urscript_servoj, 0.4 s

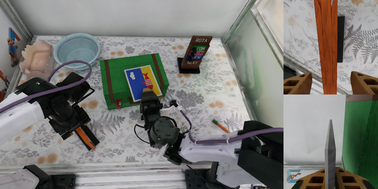R joints 62 90 26 65 53 90, 284 -53 197, 99 17 0, 0 1 -100, 5. L joints -32 76 59 -73 -1 -72, 179 193 125, -1 0 -100, 64 -77 -1, 46. Camera -5 1 702, 48 -7 -88, -4 -100 6
servoj([1.0799, 1.5696, 0.4459, 1.1315, 0.9164, 1.5691]) # right
rq_move(241) # right
servoj([-0.5640, 1.3321, 1.0357, -1.2711, -0.0230, -1.2521]) # left
rq_move(128) # left

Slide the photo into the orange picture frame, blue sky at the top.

rq_move(255) # right
servoj([-0.5674, 1.3242, 1.0217, -1.2631, -0.0213, -1.2646]) # left
rq_move(129) # left
